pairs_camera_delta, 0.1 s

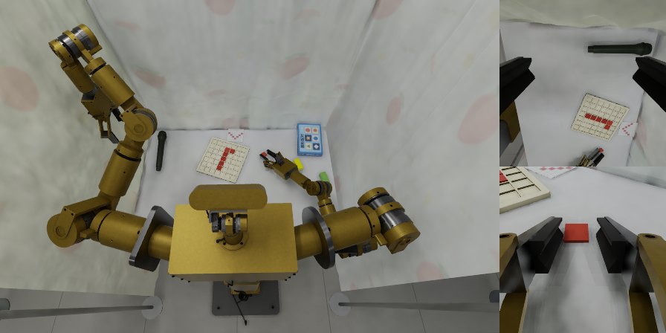R 85 -65 1419, -51 -43 75, 82 -52 26, 35. L -514 -136 1039, -2 46 89, -4 -89 46, 91. Camera 1248, -1 -46 -89

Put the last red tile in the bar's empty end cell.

R: position x=+0 y=+0 z=+0 rotation rx=+0.0 ry=+0.0 rz=+0.1 grip=+1 | L: position x=+0 y=+0 z=+0 rotation rx=+0.0 ry=+0.0 rz=+0.1
